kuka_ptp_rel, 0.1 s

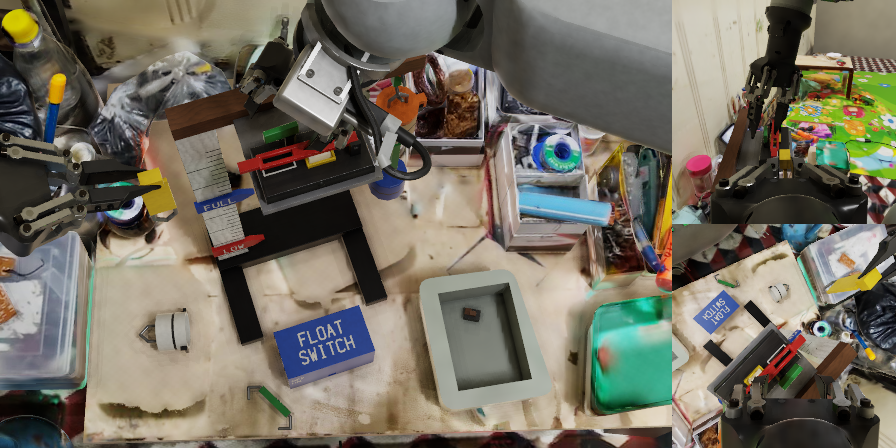R joints 57 59 -79 98 19 0 -64, 486 2 436, 15 28 -95, 45 84 32, 52. L joints -7 -7 41 -115 -68 15 44, 422 111 476, 25 -87 -42, -96 -28 0, 12. Camera 121 -30 1148, 36 -2 -93, -4 -100 0

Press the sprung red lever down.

R: PTP_REL {A1 0.04, A2 -0.04, A3 0.04, A4 0.07, A5 -0.01, A6 -0.11, A7 0.09}
R: GRIP(49.5)
L: GRIP(0.0)
